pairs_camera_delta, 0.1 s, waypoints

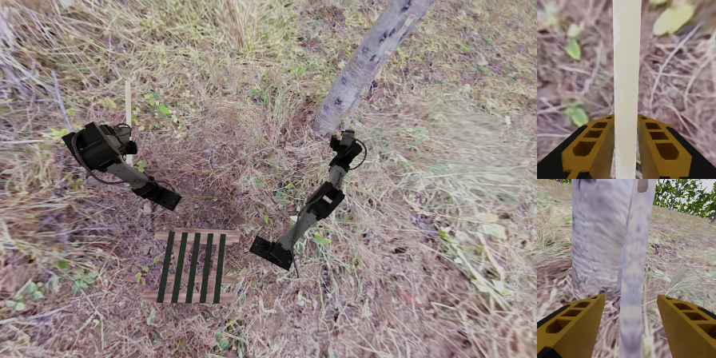R 401 -226 1075, 19 -79 58, 98 15 -12, 65. L -725 -163 1032, -34 -14 93, 94 -6 33, 23. Camera 1100, 14 -27 -95

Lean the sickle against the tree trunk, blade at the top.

R: position x=-9 y=+10 z=-41 rotation rx=+0.5 ry=-0.1 rz=+0.3 grip=+1 | L: position x=+19 y=-32 z=-43 rotation rx=+0.1 ry=+0.0 rz=+0.5 grip=-23
